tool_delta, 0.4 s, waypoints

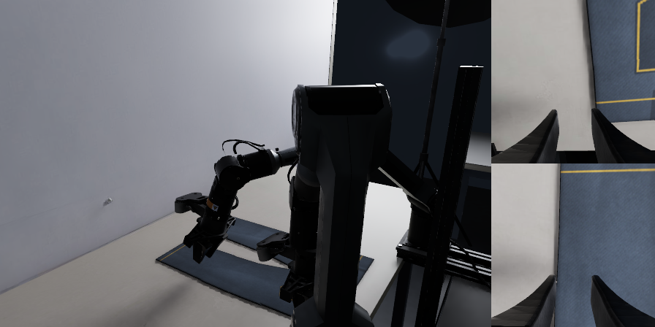R -100 458 752, -31 95 9, 55 10 83, 30. L 112 458 565, -3 100 -4, 63 5 78, 28. Camera 513, 0 30 95, 100 0 0

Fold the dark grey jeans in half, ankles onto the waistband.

R500495502499502503501 L504510497495500495501
